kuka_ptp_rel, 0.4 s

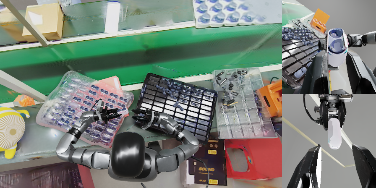R joints -33 -48 53 -6 -95 6 -51, 223 13 216, 9 96 27, -84 -8 54, 39. L joints -18 80 -31 -12 -92 6 -59, 225 86 228, 16 -98 11, -84 -7 54, 23. Camera 42 -28 1139, 30 1 -95, 3 -100 0

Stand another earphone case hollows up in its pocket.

R: PTP_REL {A1 -2.16, A2 1.82, A3 0.69, A4 -0.65, A5 -0.04, A6 -0.56, A7 3.19}
R: GRIP(39.7)
L: PTP_REL {A1 0.03, A2 -0.15, A3 0.04, A4 0.08, A5 0.09, A6 -0.10, A7 0.03}
L: GRIP(10.4)
